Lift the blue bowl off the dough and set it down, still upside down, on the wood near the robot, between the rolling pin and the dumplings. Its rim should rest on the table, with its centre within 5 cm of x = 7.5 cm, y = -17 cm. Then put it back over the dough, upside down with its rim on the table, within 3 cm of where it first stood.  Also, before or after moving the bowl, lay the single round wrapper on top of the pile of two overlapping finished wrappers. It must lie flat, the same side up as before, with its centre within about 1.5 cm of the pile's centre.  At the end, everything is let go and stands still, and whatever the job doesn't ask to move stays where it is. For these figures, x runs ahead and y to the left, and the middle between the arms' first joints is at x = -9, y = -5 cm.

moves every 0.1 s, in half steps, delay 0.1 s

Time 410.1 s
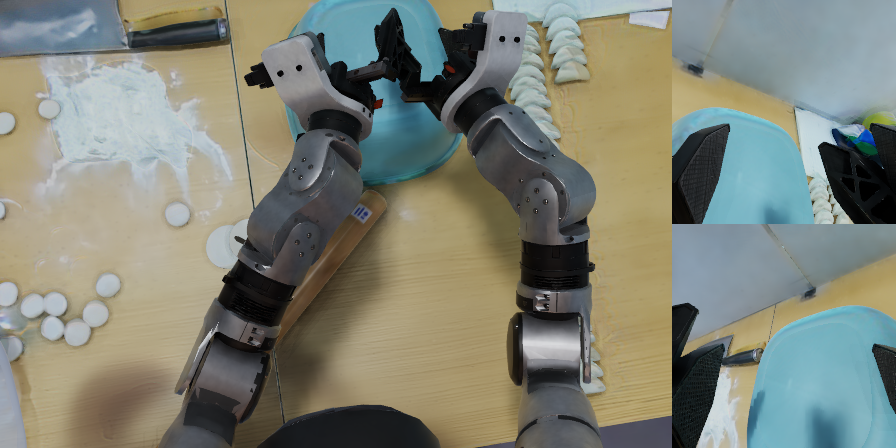C577 R520702347451530582577559524082e551699269 L507694346517523596580440500081e477696262

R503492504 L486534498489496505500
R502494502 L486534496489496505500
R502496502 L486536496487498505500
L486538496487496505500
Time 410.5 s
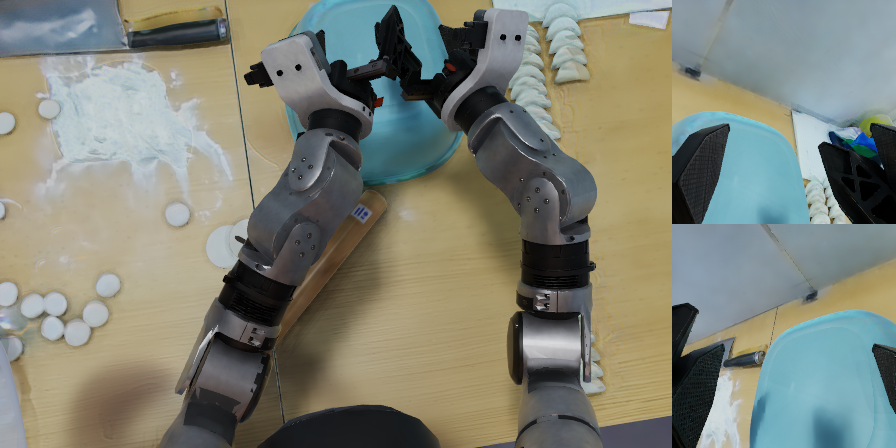C577 R520701348451529582577559525082e551699269 L507693346517522596580440499081e477696262

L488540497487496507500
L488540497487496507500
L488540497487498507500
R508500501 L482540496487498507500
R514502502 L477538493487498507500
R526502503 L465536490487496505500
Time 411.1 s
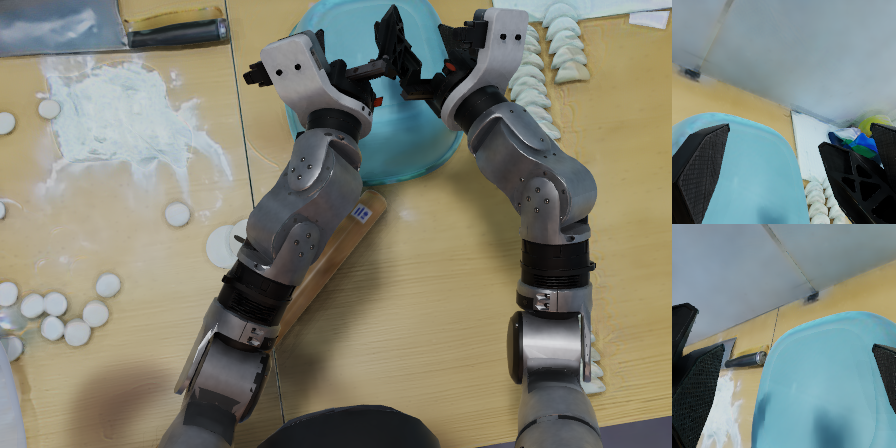C577 R520701347451529582577559525082e551698269 L507692346518521596580440499081e477696262

R542506505 L453538488485496504500
R557514509498506498500 L443548487485494504500
R563518510498508498500 L431556490483490504500
R543564497483500494500 L438546493492492499500
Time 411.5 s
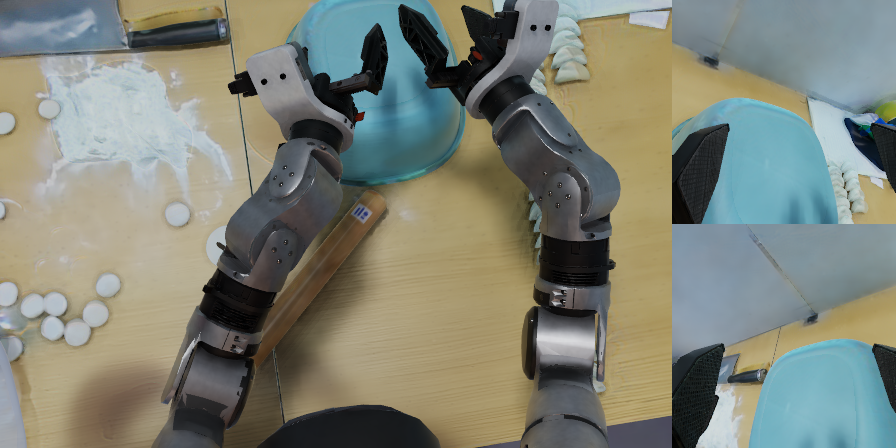C577 R526695350451521585576559529082e554697269 L502699344518530594583444502081e473698261

R539592495475500493500 L442546497494492497500
R543604495475504491500 L446566498490492499500
R537608492475504489500 L452570498490490499500
R525610489475502489500 L462562501492490499500
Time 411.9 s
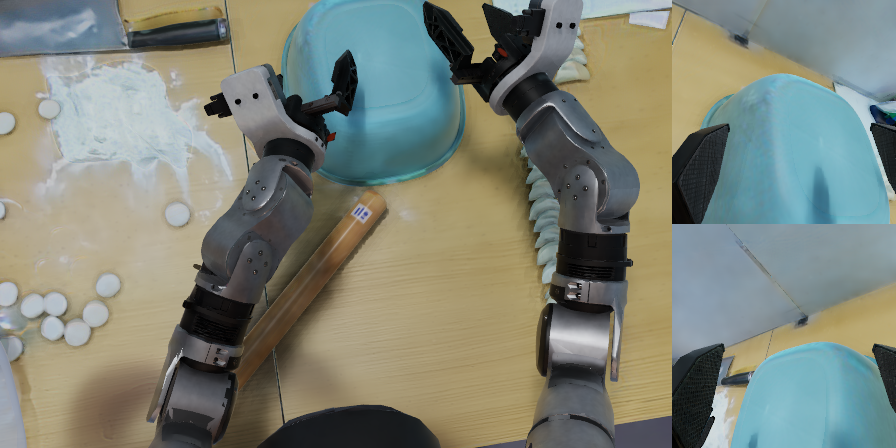C577 R531699352451521585575561528082e557696269 L496710342517536592582444506081e470702257

R518612486475502489500 L469554504494490501500
R512602483477502489500 L475536505498490502500
R508592483477500489500 L477526505498490502500
R508578481479500491500 L479512504500492500500
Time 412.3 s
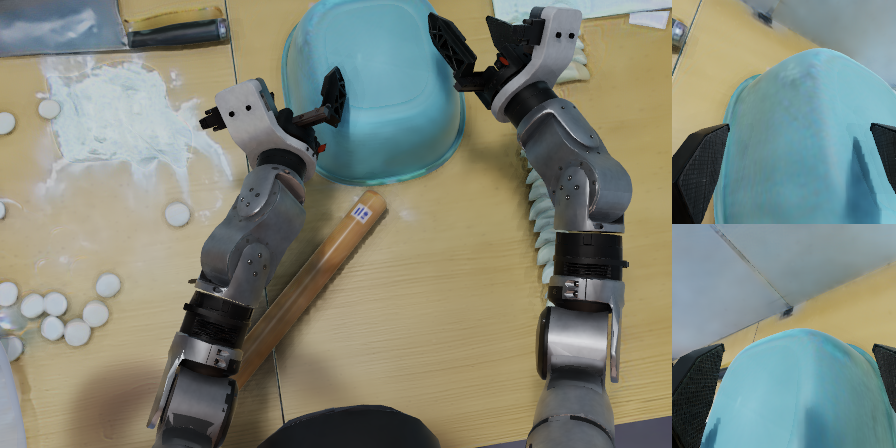C577 R533707352452524585576560525082e557696269 L494720341515540590582444511081e470703256

R508570481479500491500 L479504504502494500500
R506558481483500492500 L481496506504494500500
R506562481481500492500 L479498504502492500500
R506560481481500492500 L477498503502492500500
